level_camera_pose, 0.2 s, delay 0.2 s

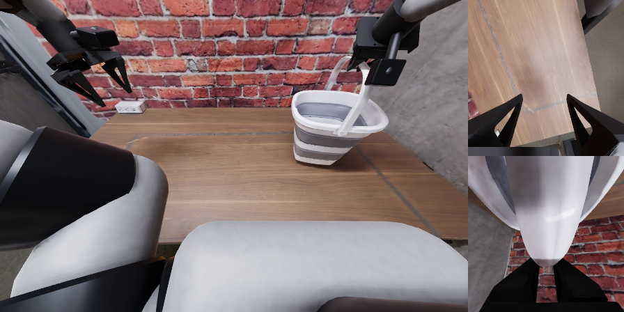R 312 99 413, 16 79 59, -97 1 24, 20. L -299 151 353, 32 95 -8, -29 1 -96, 78. Base. Camera 432, 1 73 69, 100 -1 0
R578525353516579559403501524020 L425538338532595492471501404078 B500500500

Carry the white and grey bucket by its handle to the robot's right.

R588525353521579558406501533000 L425538338532595492471501404079
